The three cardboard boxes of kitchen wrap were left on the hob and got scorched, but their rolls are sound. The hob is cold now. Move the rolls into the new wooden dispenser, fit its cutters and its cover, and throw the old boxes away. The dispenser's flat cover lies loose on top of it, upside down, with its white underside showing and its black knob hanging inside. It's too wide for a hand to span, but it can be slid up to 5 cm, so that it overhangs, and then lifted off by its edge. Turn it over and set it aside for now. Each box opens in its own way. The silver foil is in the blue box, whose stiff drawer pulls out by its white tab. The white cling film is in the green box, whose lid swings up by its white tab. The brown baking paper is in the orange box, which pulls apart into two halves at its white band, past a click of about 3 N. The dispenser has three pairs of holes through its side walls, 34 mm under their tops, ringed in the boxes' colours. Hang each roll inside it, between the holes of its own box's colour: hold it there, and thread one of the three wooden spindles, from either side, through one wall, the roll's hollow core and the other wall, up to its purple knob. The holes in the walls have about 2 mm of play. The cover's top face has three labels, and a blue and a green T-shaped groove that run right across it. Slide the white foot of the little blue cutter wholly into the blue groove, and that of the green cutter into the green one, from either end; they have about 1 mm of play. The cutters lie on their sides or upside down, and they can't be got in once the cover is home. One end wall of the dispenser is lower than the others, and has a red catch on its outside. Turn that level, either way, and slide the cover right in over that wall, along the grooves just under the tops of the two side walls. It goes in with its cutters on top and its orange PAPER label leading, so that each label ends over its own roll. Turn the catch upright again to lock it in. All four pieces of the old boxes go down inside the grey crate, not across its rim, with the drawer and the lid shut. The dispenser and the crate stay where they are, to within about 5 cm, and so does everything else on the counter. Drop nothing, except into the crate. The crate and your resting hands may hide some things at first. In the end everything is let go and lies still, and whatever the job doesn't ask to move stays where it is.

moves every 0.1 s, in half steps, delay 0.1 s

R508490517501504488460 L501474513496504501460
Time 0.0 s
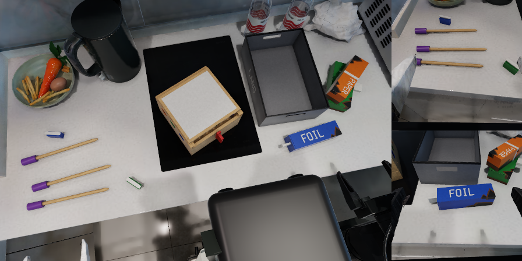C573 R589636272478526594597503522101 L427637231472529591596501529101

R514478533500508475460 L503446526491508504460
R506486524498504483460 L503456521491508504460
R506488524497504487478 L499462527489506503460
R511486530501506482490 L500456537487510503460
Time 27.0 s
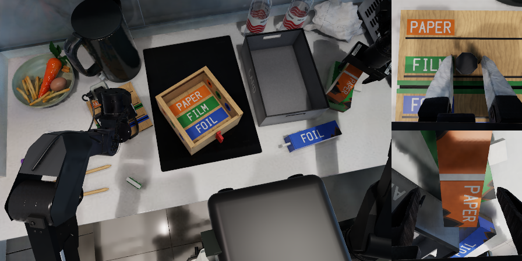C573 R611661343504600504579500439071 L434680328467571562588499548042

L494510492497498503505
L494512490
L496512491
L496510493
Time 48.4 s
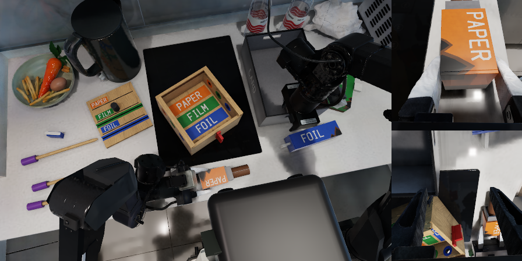C573 R554653304496600493519493402057 L508681271589542520522501402046

R449518443502496507500
R453522444502494507500
R454528446500494506500
R456532449500496506500
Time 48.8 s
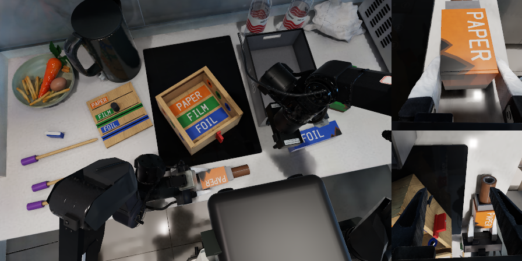C573 R544658293490599494521496402057 L508681271589542520522501402046

R456536449503496505500
R458538449503494505500
R461536452501494504500
R469532461
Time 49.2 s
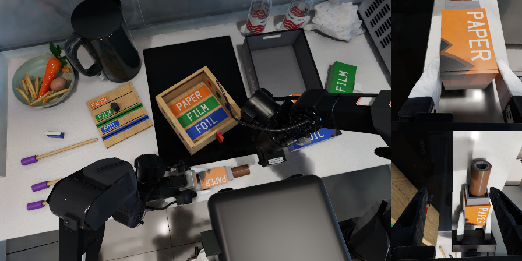C573 R535664284485599495523499403057 L508681271589542520522501402046

R475528469499496502500
R485518479
R488514482
R488512484502500501500
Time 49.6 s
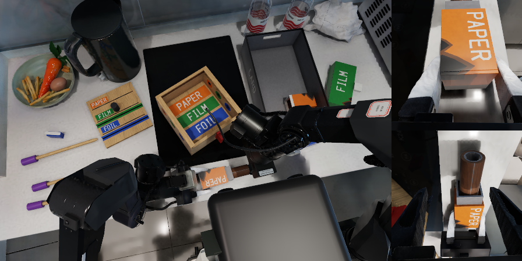C573 R532668280484599495524499403057 L508681271589542520522501402046

R488514484
R491512487500498500500
R490512489
R490510489499500502500
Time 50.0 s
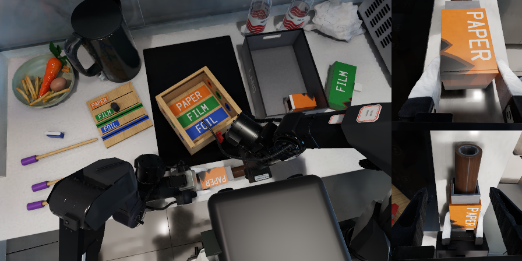C573 R529670278483599495525500403057 L508681271589542520522501402046

R491510487
R494510490
R496506493
R499504496
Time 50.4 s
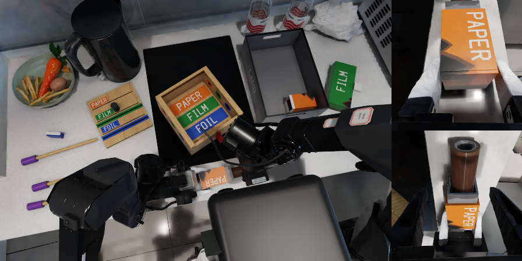C573 R528671276483598495525500403057 L508681271589542520522501402046

hold
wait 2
R496518499
R494534498
R499528498
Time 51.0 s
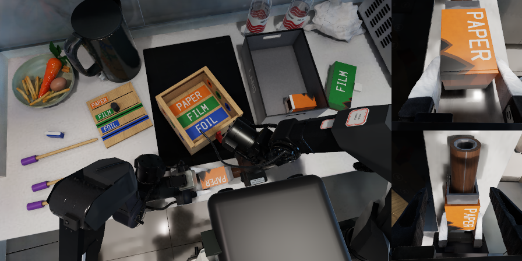C573 R527674276482598496525500403057 L508681271589542520522501402046

R499526496501500496500
R496524499
R496526499
R501524498
